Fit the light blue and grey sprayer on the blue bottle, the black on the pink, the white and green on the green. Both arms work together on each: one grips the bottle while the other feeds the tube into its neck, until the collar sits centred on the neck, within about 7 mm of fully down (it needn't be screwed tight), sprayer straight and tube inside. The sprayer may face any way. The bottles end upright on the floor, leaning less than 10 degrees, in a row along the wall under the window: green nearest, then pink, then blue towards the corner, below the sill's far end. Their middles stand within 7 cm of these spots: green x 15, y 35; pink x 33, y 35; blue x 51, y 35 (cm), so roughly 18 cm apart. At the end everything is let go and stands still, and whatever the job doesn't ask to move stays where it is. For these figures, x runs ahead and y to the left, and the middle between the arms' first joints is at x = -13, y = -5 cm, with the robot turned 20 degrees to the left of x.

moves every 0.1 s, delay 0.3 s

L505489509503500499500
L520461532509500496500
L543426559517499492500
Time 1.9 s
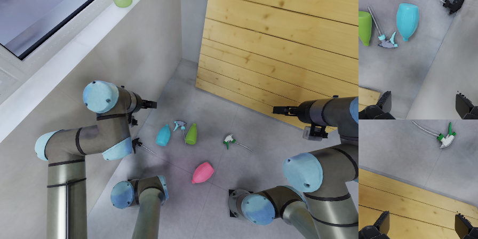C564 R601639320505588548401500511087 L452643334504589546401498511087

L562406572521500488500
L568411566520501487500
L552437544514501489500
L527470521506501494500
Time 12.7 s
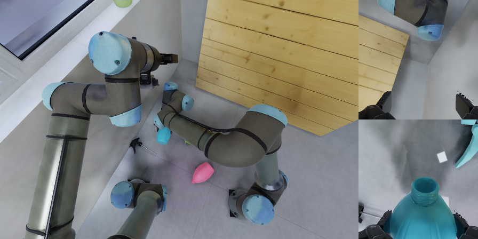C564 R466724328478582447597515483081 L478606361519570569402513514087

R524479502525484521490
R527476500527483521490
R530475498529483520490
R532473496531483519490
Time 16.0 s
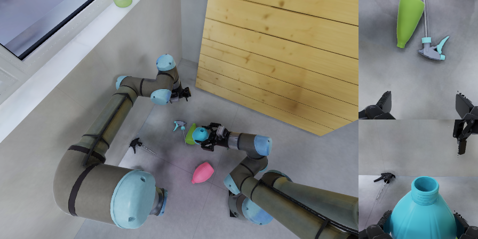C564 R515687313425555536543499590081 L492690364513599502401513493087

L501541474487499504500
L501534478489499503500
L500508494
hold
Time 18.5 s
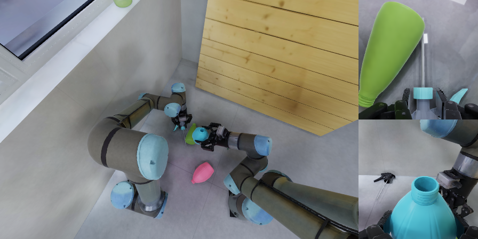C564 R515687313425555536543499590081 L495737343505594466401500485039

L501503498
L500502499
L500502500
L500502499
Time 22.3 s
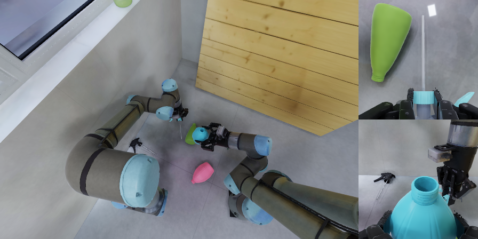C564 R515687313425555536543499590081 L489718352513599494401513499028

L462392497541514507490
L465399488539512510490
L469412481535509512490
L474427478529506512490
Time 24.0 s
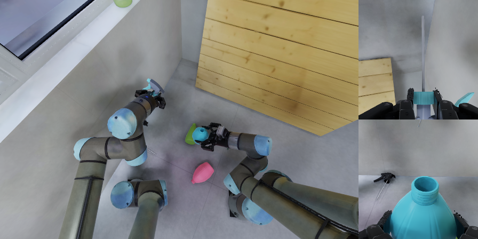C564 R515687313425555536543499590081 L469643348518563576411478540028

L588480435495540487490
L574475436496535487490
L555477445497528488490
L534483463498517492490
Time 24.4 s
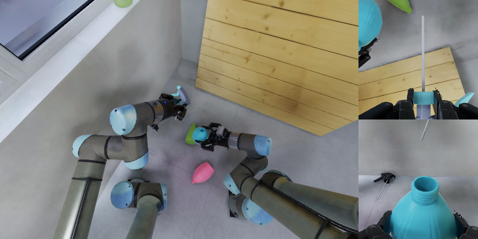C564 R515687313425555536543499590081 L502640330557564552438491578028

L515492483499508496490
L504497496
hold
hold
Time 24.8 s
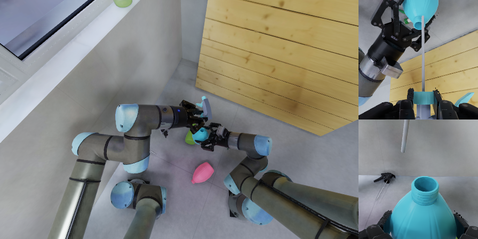C564 R515687313425555536543499590081 L520633313577556528465501594028

hold
R499498500 L500499500503500495490
R498496500 L500499500506500489490
R497494500 L500499500507500486490
R497495500 L500499500506500486490
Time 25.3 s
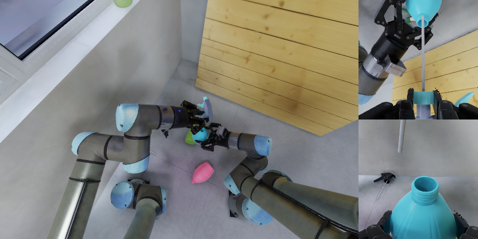C564 R515687313425555536543500590081 L521632312578556527466501594028

R498496500 L500499500504500491490
R498497500 L500500499503500494490
R499495500 L500503499
R499494500 L500506499
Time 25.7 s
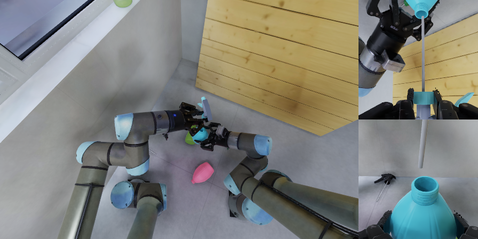C564 R515686313425555536543500590081 L521632312587539531466499594028

R500490501 L500511500
R500488501 L500513500
R500487500 L500515500
R500489500 L500512500
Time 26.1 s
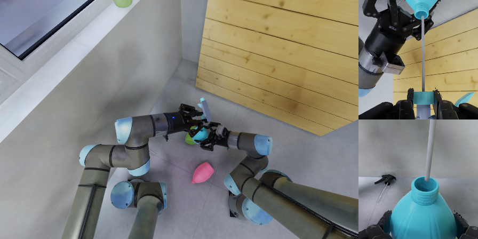C564 R514684313425555536543500590081 L521633312587537532466499594028

R500490500 L500511500
R500490501 L500511500
R500490500 L500510500
R499491500 L500509500
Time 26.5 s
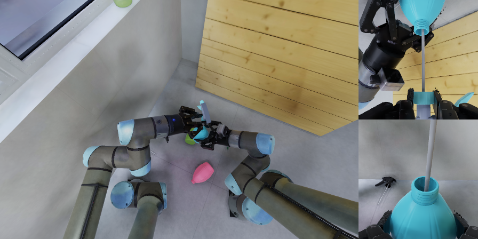C564 R514681313425555536543500590081 L521637312587537532466499594028

R499493500 L500508500
R499493500 L500508500
R500495500 L500506500
R500495500 L500505500
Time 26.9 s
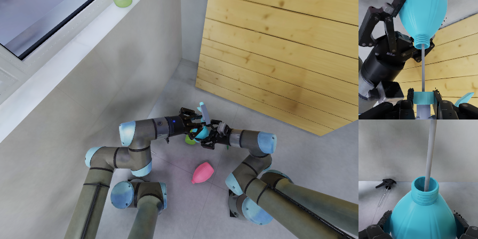C564 R514678313425555536543500590081 L521640312587537532466499594028

R500496500 L500505500
R500495500 L500506500
R500495500 L500506500
R500495501 L500505500
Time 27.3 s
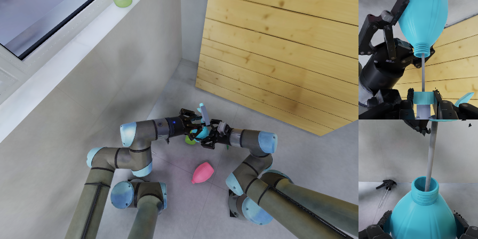C564 R514676313425555536543500590081 L521642312587537532466499594028

R500496501 L500504500
R500496500 L500504499
R500497500 L500504499
R500496500 L500504500
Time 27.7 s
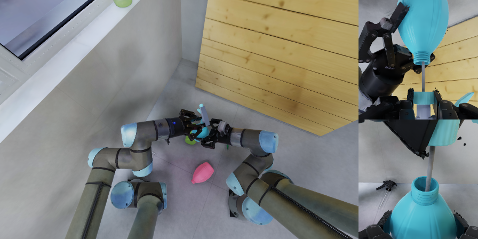C564 R514675313425555536543500590081 L521644312587537532466499594028

R499497500 L500503500
R499497500 L500503500
R499497500 L500504500
R500496500 L500504500
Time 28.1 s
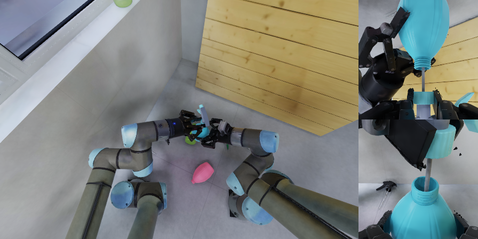C564 R515674313425555536543500590081 L521645312587537532466499594028

R500496500 L500504500
R500496500 L500503499
R500497500 L500503500
R500498500 L500503500
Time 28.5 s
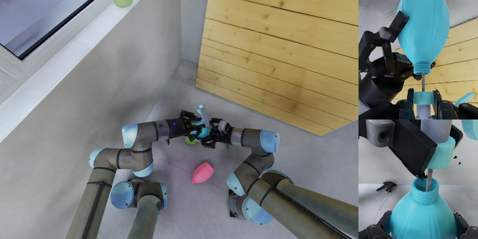C564 R514673313425555536543499590081 L521646312587537532466499594028

hold
hold
hold
hold
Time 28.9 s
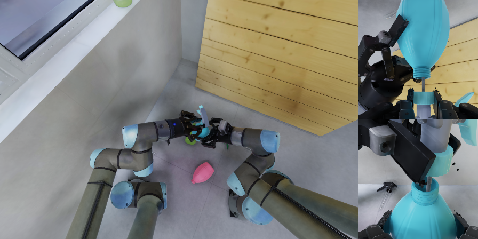C564 R514672313425555536543500590081 L521646312587537532466499594028

L499506499
L498511498499500501490
L498514498
L499512498
L500511499500508500490
L500510499500516500490
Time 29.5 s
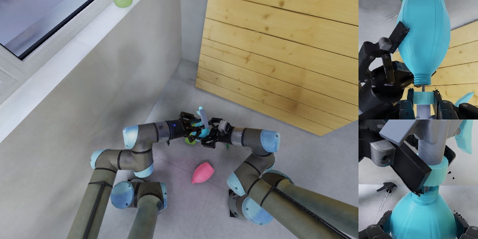C564 R514672313425555536543499590081 L521649312587537532466499594028

L500506498500522500490
L499503498500522500490
L499503498500522500490
L499503498500522500490
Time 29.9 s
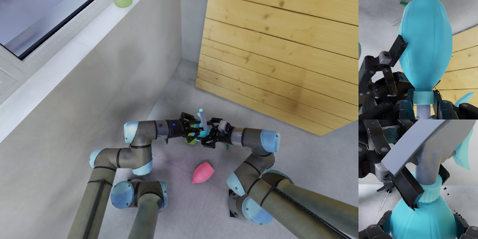C564 R514672313424555536543500590081 L520653311590538521478500598028

L499503499500514500490
L500502499500506500490
L500501499499500500515
L500500499499500500515
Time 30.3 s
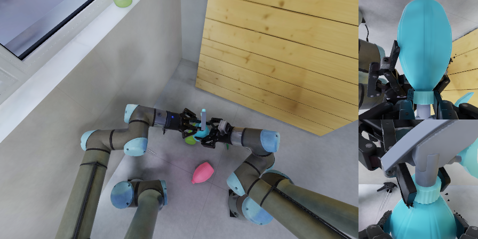C564 R514672313425555536543500590081 L520654311593537496505499600028

L499500499499500501515
L499499500500500500510
L495497500
L492496500
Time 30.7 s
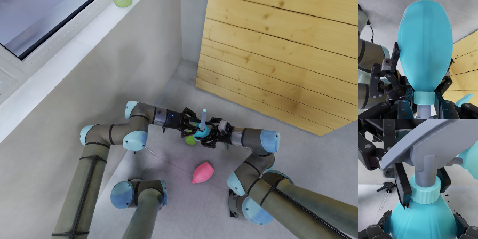C564 R514672313424555536543499590081 L520654311593537493507500600038

L490495501
L491496501
L492496501
L493496500
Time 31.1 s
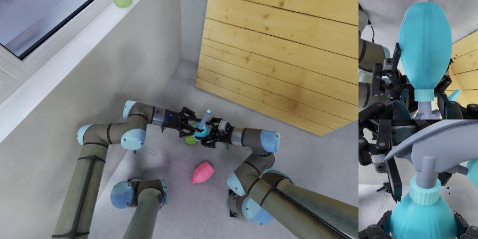C564 R514672313424555536543499590081 L518653311593537493507500600043

L493496500
L494496500
L494497500
L496498500
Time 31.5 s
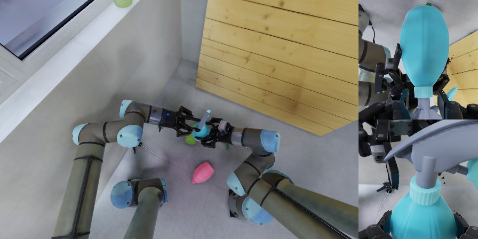C564 R514672313425555536543499590081 L515652311593537493507500600043

L493494500501500501540
L491490500500500501540
L490488500500500500540
L495493500500500500532
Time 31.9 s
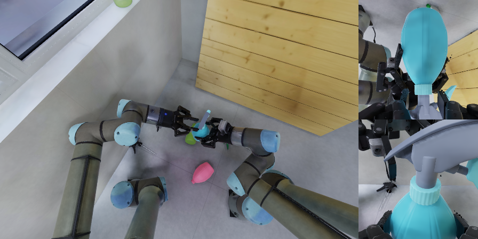C564 R514672313425555536543499590081 L514651311593537493507500600043

L498497500501500500521
L500500500500500500509
hold
hold
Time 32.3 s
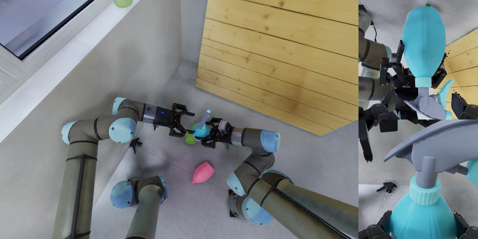C564 R514672313425555536543499590081 L511648311592538493507500600082

hold
hold
R504499509499502499490
R517499533497507498490
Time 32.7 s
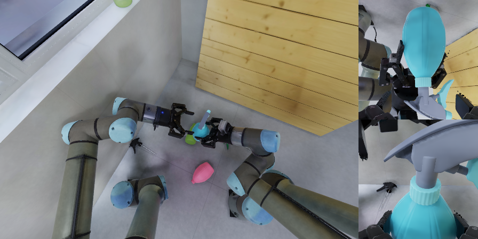C564 R514672313425555536543499590081 L511648311592537493507500600087

R536498563496514496490
R556501584495519495490
R569503587495521495490
R570506576494518496490
R553506551496513498490
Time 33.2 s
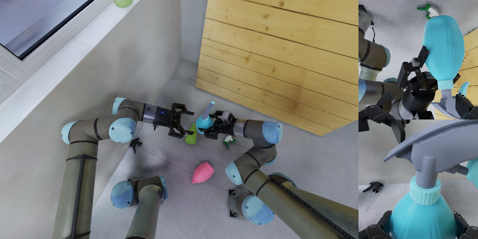C564 R522671327431558542552501585081 L511648311593537493507500600087

R526503524498506499490
R507502505
hold
hold
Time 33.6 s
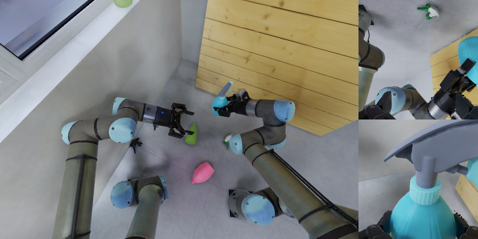C564 R544673352443564551569503573081 L511648311593537493507500600087

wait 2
R498500504
R491500516
R481500534
R470503552502500500490
R460508565
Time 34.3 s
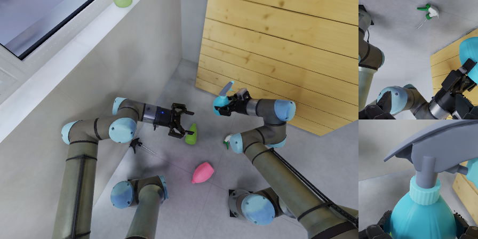C564 R545673353443564552569503572081 L511648311593537493507500600087

R450516575503501500490
R442524580503501501490
R435534581503501501490
R430544578503501501490
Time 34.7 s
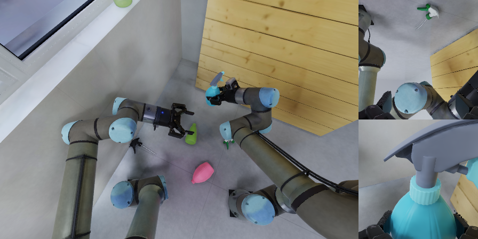C564 R534675372443563553569502572081 L511648311593537493507500600087

R427552572503501501490
R428559563503501501490
R433561553502501502490
R440560541502501502490
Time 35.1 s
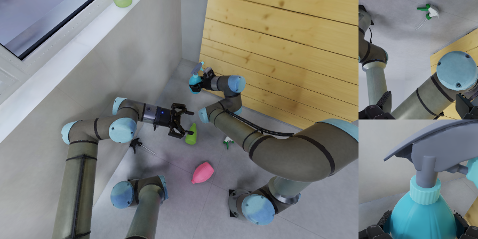C564 R510687401444561556570500571081 L511648311593537493507500600087

R450553531
R462543520502500501490
R477527512
R490513505
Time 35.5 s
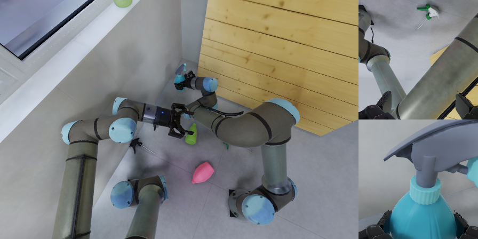C564 R487709419443558559571499570081 L511648311593537493507500600087

R498503502
hold
hold
hold
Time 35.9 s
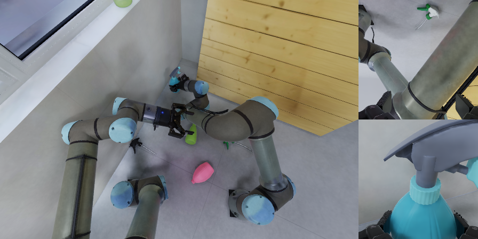C564 R479718424442556559571499570081 L511648311593537493507500600087

R500507500
R500513500
R500517500
R500517500
R500512500
R500508500
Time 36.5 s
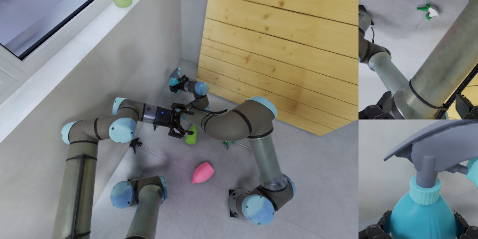C564 R479720424442556559571499570081 L511648311593537493507500600087

R500505500
R500504500
R500503500
R500501500500500500514
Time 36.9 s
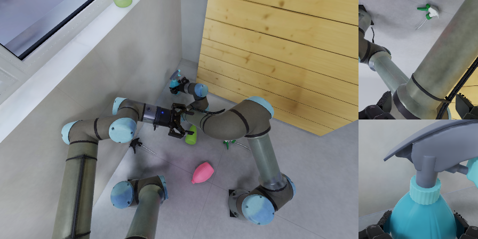C564 R479724424443556559571499570081 L511648311593537493507500600087

R500501500500500500506
R500500500500500500506
hold
hold
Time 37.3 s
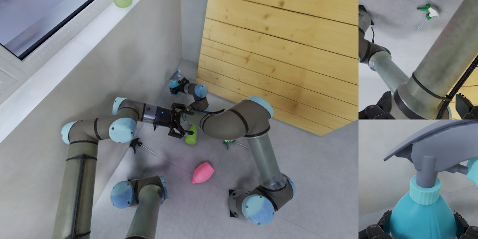C564 R479725424443556559571499570083 L511648311593537493507500600087

hold
hold
hold
hold
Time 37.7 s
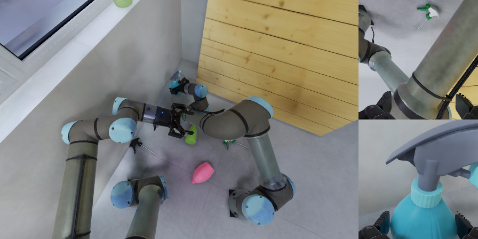C564 R479725424443556559571499570087 L511648311593537493507500600087

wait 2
R503496497
R506492494
R509489491
R509487492
R509487491
R509487491
R510488491
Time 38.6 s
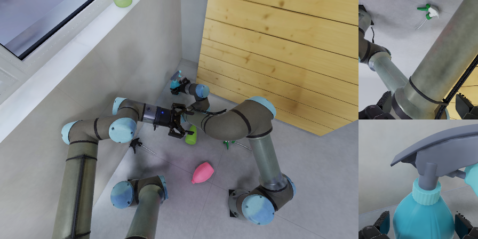C564 R481723421443557559571499570087 L511648311593537493507500600087

R509488492
R508488492
R508488492
R505492495
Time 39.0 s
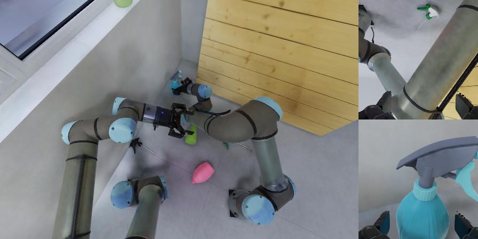C564 R484719418443557559571499570087 L511648311593537493507500600087

R503496498
hold
hold
L502496494501502503500
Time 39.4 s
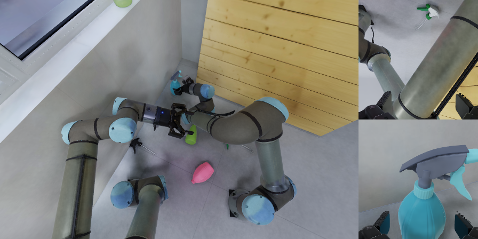C564 R486716416443556559571499570087 L511648311593537493507500600087

L507485479502506508500
L511469456504511517500
L510455436506513524500
L504444423510512529500
L494437419514508529500
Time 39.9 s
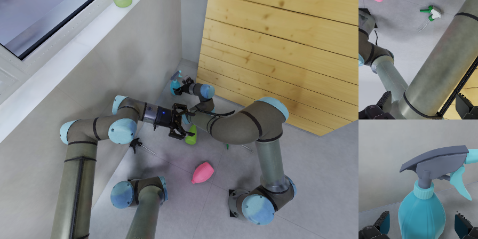C564 R486716416443556559571499570087 L512645307590543490512499599087

L484434421518503526500
L476436430519499520500
L475446444517497513500
L481464464511497507500
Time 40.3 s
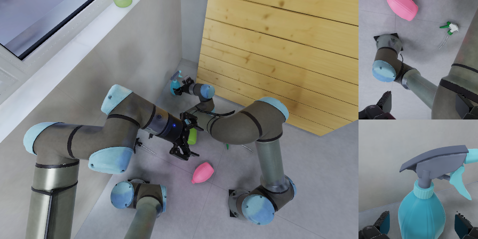C564 R486716416443556559571499570087 L512625280568572487526493596087

L491484483505499503500
L498496495
hold
hold
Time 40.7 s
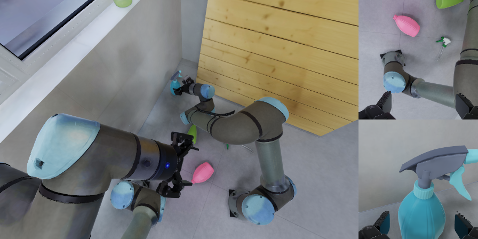C564 R486716416443556559571499570087 L505607261556583504525479594087

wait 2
R499498497499500499500
R497495489498500496500
R495491476496500492500
R494487462495499488500
R497484448494498484500
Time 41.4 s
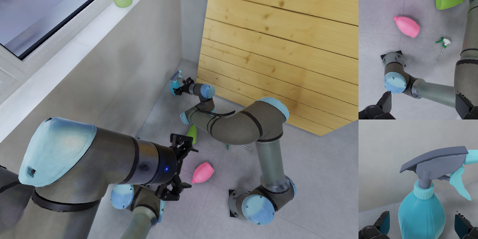C564 R486716415443557559571499570087 L504607261555583504526478594087

R503483436494497480500
R512484426494496477500
R522485420495495475500
R532487416496494474500
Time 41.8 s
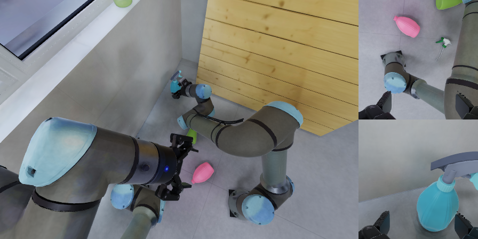C564 R485711401452569554569492572087 L504607261555583504526478594087

R541489417497493473500
R547492421498493474500
R551494430499492475500
R550496440499492478500
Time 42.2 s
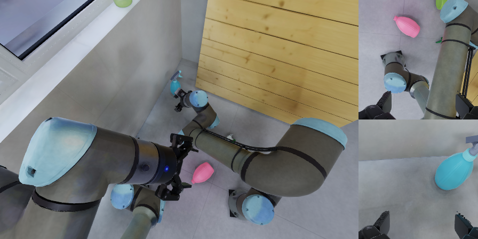C564 R494706372473584547560476577087 L504607261555583504526478594087

R545497452500493481500
R535499465500494485500
R522500479501496490500
R510501492500498496500
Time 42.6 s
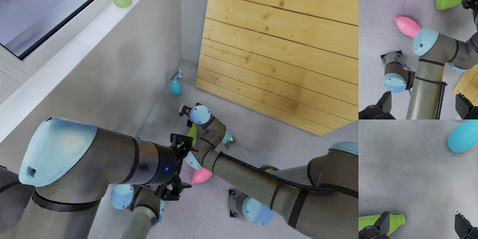C564 R511703347495590544542462582087 L504607261555583504526478594087

R502501498
hold
hold
hold
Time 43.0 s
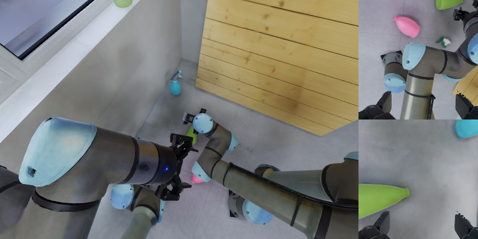C564 R519703340503590544534457584087 L504607261555583504526478594087

R496503494499498498500
R485509476496493495500
R471517451492486491500
R462523426488479487500
R463526407486474483500
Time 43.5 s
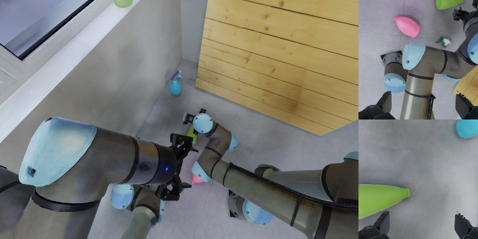C564 R518704338504590543533458585087 L504607261555583504526478594087

R472526394485470479500
R486523388487468476500
R501518392489468474500
R514512402492469474500
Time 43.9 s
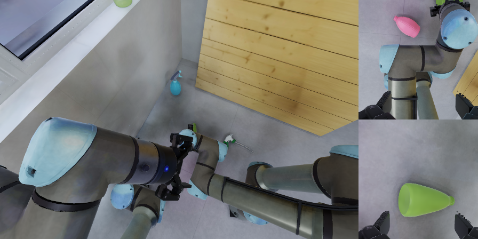C564 R505712311510594531502468595087 L504607261555583504526478594087

R523507418494473476500
R526502436497477479500
R524499455499482484500
R516498474500488489500
